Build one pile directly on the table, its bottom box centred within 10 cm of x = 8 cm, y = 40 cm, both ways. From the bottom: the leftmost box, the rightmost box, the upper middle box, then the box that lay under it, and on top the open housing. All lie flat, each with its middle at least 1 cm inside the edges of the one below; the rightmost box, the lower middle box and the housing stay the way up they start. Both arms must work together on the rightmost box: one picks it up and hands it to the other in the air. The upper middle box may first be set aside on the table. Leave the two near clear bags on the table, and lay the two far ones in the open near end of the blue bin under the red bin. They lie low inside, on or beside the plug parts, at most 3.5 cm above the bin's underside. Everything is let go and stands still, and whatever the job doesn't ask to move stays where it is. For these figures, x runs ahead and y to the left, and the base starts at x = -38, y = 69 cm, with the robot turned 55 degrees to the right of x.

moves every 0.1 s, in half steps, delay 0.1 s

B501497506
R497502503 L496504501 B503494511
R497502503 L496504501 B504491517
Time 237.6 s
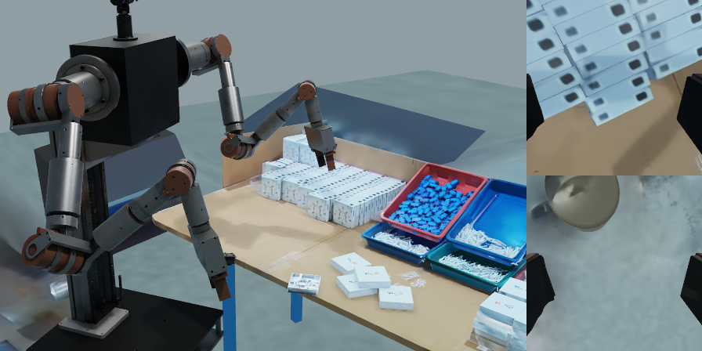C520 R476682561526596492528484405072e396657553 L558681772525596493532484407072e483662768 E500550

R497502503 L496506501 B505489518
R497502503 L496506501 B506489521
R497504503 L497504503 B506489521
R499502503 B506489522
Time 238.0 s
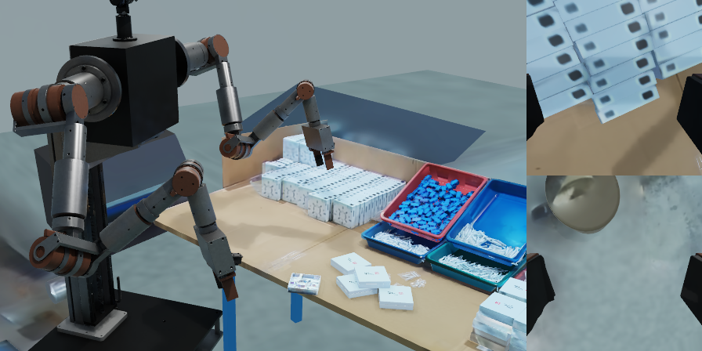C520 R481682562526596492531484406072e401657551 L556681775525596493535484408072e481662768 E500550

B506489522
B505488522
B505488522
B505488522
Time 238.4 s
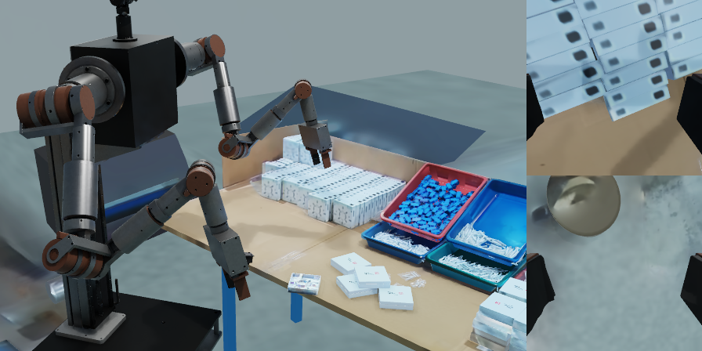C520 R487682562526596493535484408072e408657548 L554681778526596494539484409072e479662769 E500550

B506488522
B506489522
B506489522
B506489522
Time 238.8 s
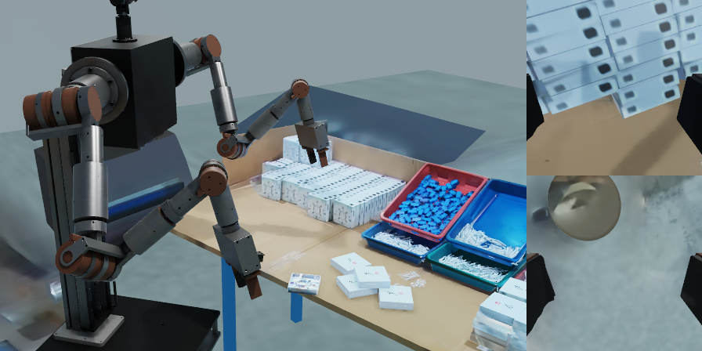C520 R493682563527596495539484409072e415657546 L551681782526596495542484411072e477662770 E500550

B506488522
B506488522
B506488522
B506488522
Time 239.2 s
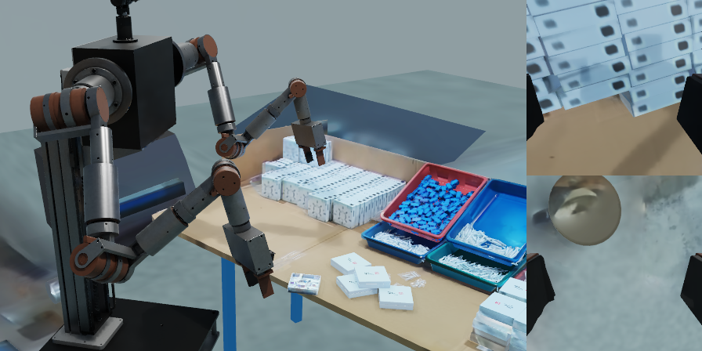C520 R499682565527596496542484411072e422657544 L548681786526596496546484413072e475662770 E500550

B506488521
B505488521
B505489522
B505489522
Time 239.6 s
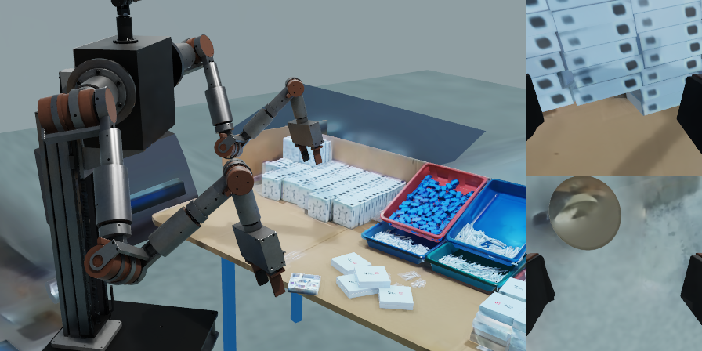C520 R506682566527596497546484413072e429657543 L546681789526596497549484415072e473662770 E500550

B506489522
B506488522
B506488522
B506488522
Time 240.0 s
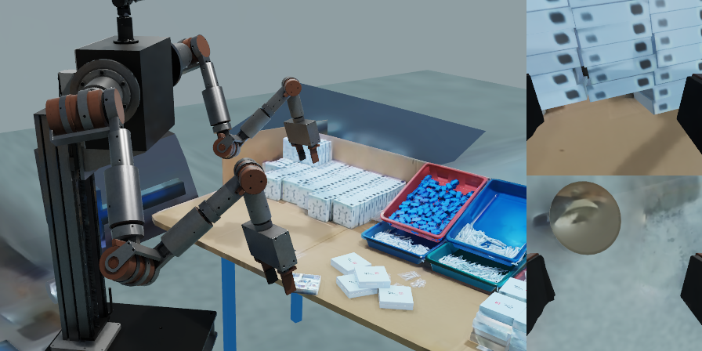C520 R512682568527596498549484414072e436657541 L543681792526596499553484417072e471662771 E500550

B506488522
B506488522
B505488522
B505488522
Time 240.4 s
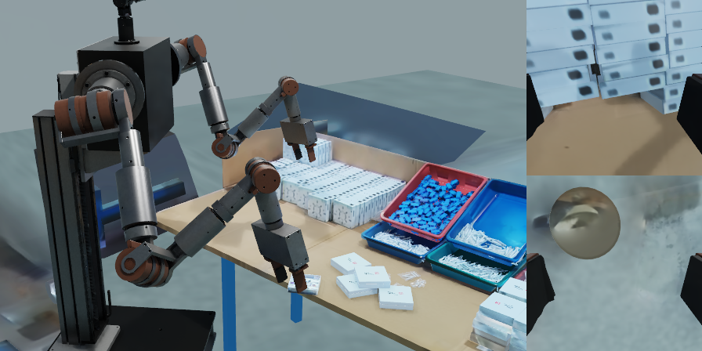C520 R518682570527596499553484417072e443657540 L540681795526596500556484419072e469662771 E500550

B505489521
B506489521
B506489522
B506488522
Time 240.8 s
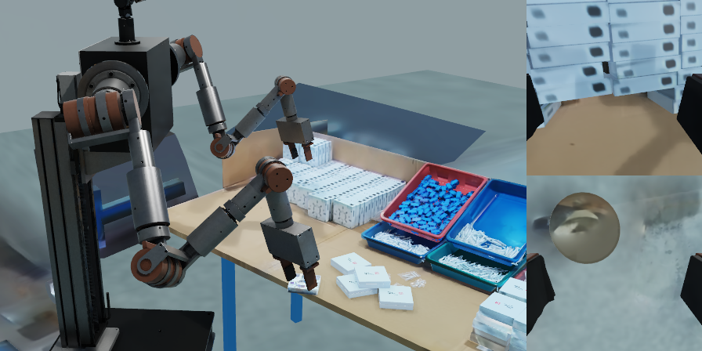C520 R524682572527596500556484419072e450657540 L537681798526596501559484421072e467662771 E500550

B506488522
B505488522
B505488522
B505488522
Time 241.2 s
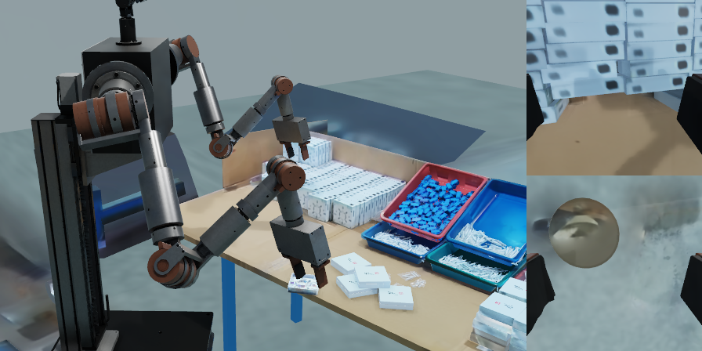C520 R530682575527596501559484421072e457657539 L534681801526596502563484424072e465662771 E500550

B505488522
B506488522
B506488522
B506488522
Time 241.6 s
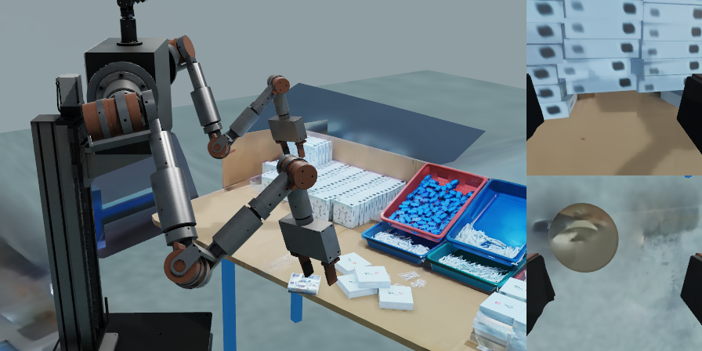C520 R535682578527596502562484423072e465657539 L530681804526596503566484426072e463662771 E500550

B505488522
B505488521
B505488522
B505488522
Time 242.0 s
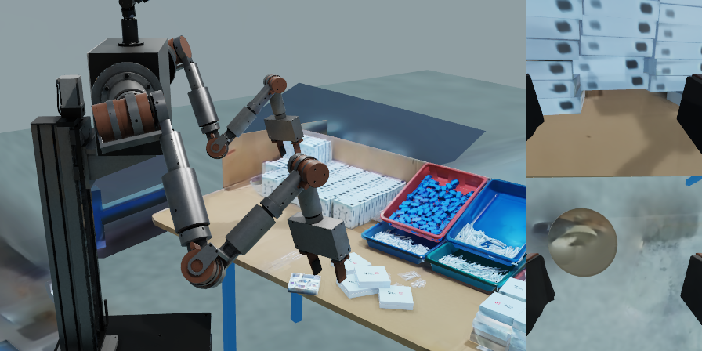C520 R541682581527596503565484426072e472657539 L527681806526596504568484429072e461662771 E500550

B506488522
B506489522
B506489522
B505488521
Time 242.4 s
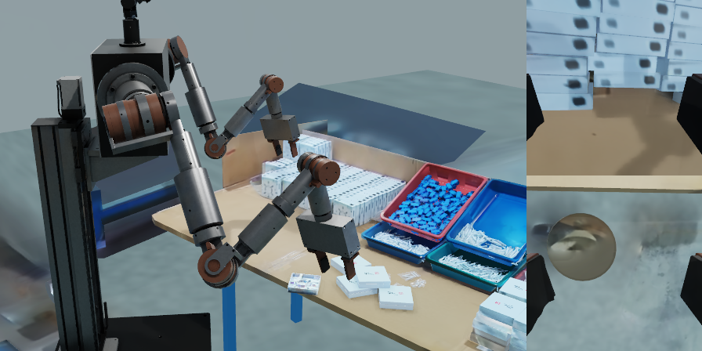C520 R546682584527596504568484429072e479657540 L523681809526596505571484432072e459662771 E500550

B505488521
B505488522
B505488522
B505488522
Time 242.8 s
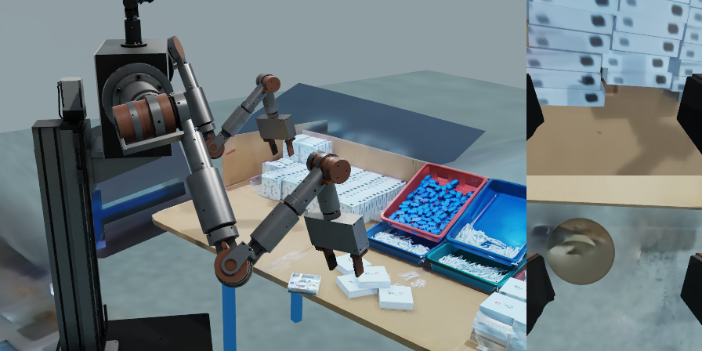C520 R552682587527596505571484431072e486657540 L520681811526596506574484435072e456662771 E500550

B505488522
B505488522
B505488522
B505488522
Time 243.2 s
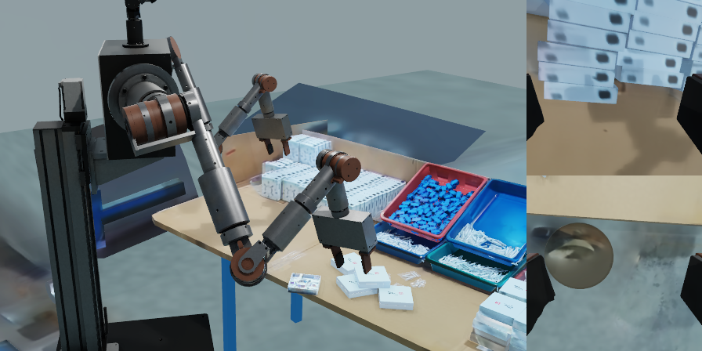C520 R557682591526596506574484434072e493657542 L516681813525596507577484438072e454662770 E500550

B506488522
B506488522
B506488522
B505488522
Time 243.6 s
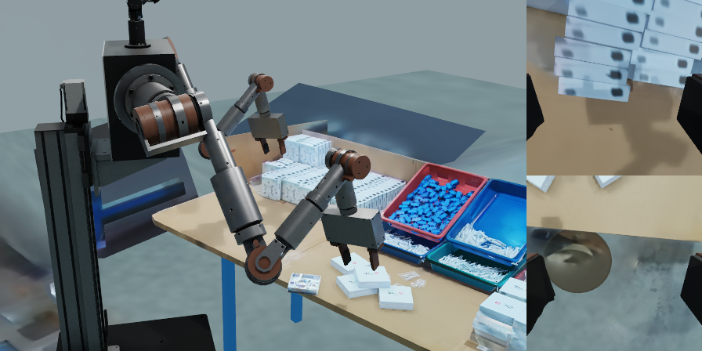C520 R562682595526596507576484437072e500657543 L512681815525596508579484441072e452662770 E500550

B505488522
B505488522
B505488522
B505488521
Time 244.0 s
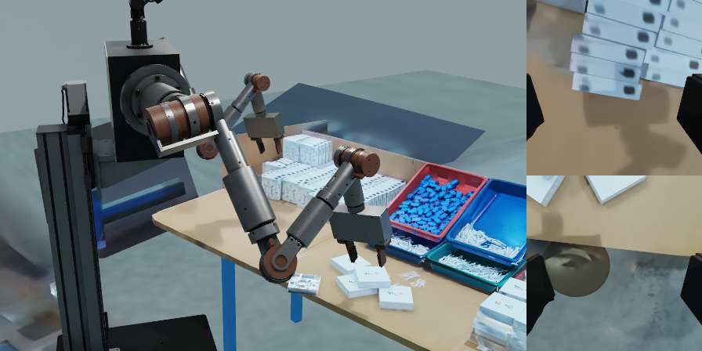C520 R567682599526596508579484441072e508657544 L508681817525596509581484444072e450662769 E500550

B505488522
B505488522
B505488522
B505488522
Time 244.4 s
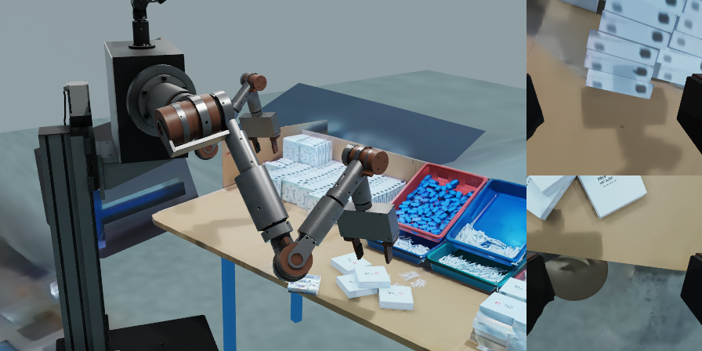C520 R572682603525596510581484444072e514657546 L504681819524596510584484447072e448662769 E500550

B505488522
B505488522
B505488522
B505488521
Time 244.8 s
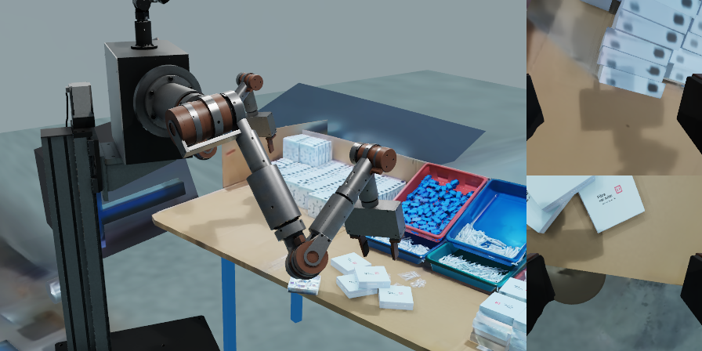C520 R576682607525596511583484447072e521657548 L500681820524596511586484451072e446662768 E500550

B505488521
B505488522
B505488522
B505488522
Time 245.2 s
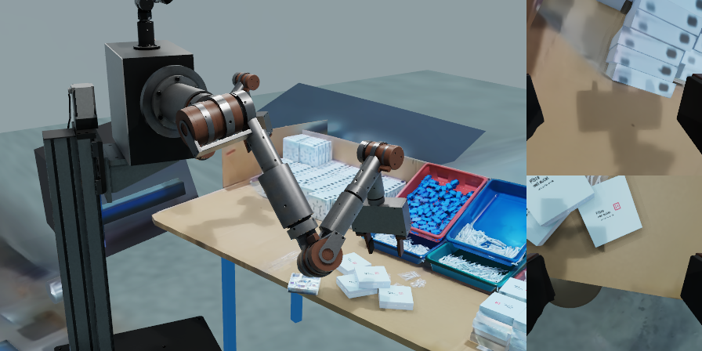C520 R581682612525596512585484450072e528657551 L496681821523596512587484454072e444662767 E500550

B503491516
B502494510
B501497506
hold
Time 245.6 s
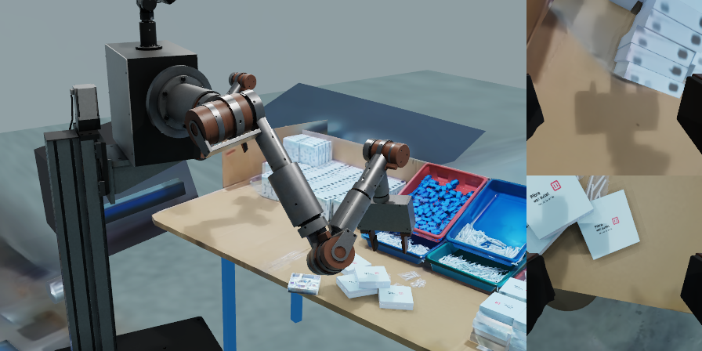C520 R584682615524596512587484453072e533657553 L493681822523596512589484457072e443662767 E500550

hold
hold
hold
hold
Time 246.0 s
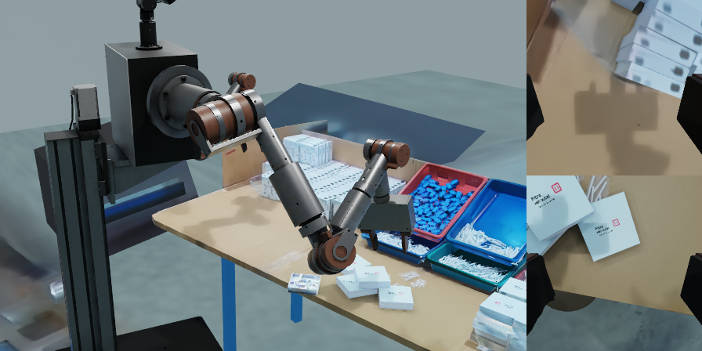C520 R584682616524596512587484453072e534657553 L492681823523596513589484457072e442662767 E500550

R505504509500494500500
R512510516501488503500
R524522535500476504500
R534530552501466507500
R543536565503458508500
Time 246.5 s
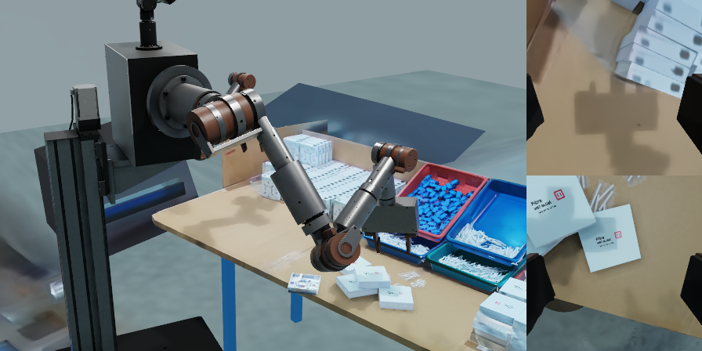C520 R588687621520597515593487466072e536655556 L492681823523596513589484457072e442662767 E500550

R551544573502452510500
R550548575500452509500
R552548575500454509500
R550554570501460507500
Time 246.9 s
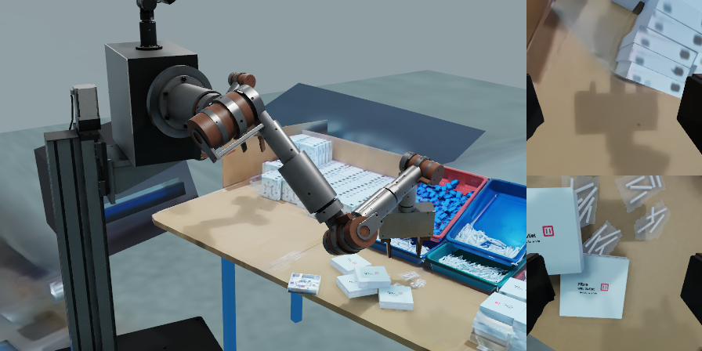C520 R598697637506598521600494502072e544650568 L492681823523596513589484457072e442662767 E500550

R544560568502464505500
R536556557500472504500
R530552546499478506500
R519536532500484504500
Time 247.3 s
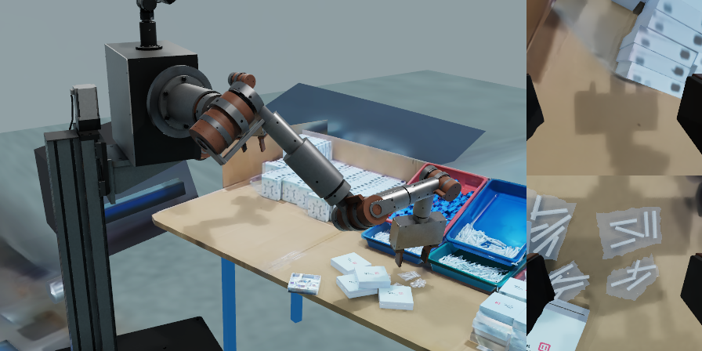C520 R607711649495598521596498527072e550644584 L492681823523596513589484457072e442662767 E500550

R511518520499492502500
R506506511
hold
hold
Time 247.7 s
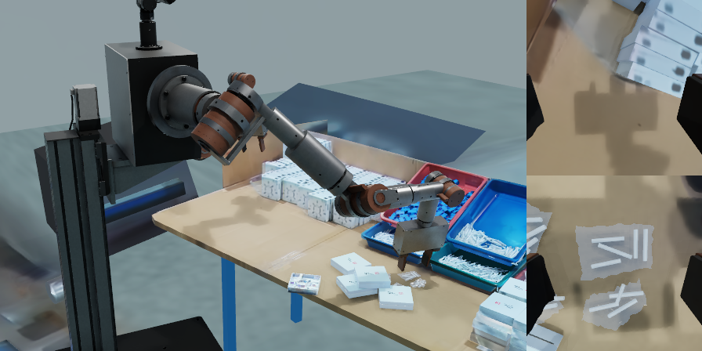C520 R610715653493598521594500533072e553640592 L492681823523596513589484457072e442662767 E500550

hold
R498504504
R498510505
R496520509502498501500
R495528511502496501500
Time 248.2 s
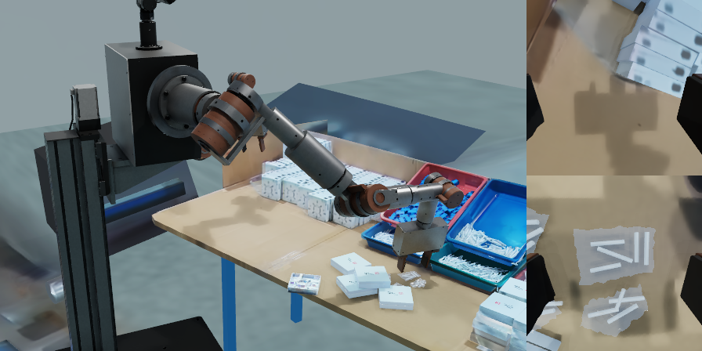C520 R609717654493598521594500534072e552640593 L492681823523596513589484457072e442662767 E500550

R494530508
R494528508499498502500
R498518505
R498506504
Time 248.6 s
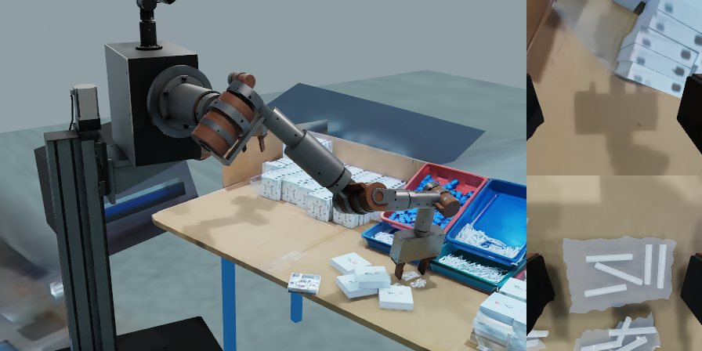C520 R608724656492597521593500536072e552639596 L492681823523596513589484457072e442662767 E500550

hold
hold
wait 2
R500502500
R500504500
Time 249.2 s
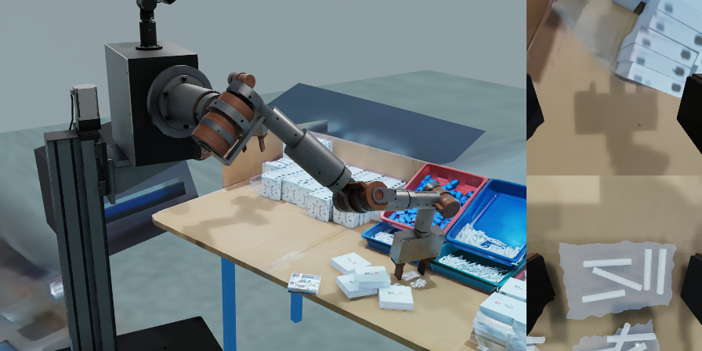C520 R608724656492597521593500536072e552639597 L492681823523596513589484457072e442662767 E500550

R500504500
R500504500
R500504500
R500500500
